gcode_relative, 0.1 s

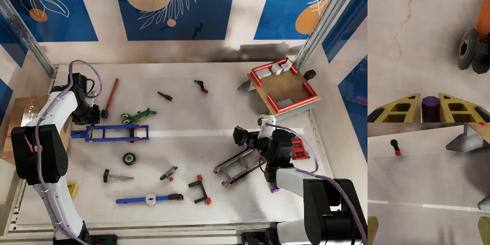R 383 -265 84, 88 24 -41, 17 -96 -20, 93. L 446 335 37, 15 2 -99, 9 -100 0, 14. Camera -37 -10 905, 48 -1 -88, -2 -100 0

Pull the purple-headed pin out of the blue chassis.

T2 G91 G1 X-2.8 Y5.0 Z-4.7 A-0.1 B0.0 C-0.7 S0.0
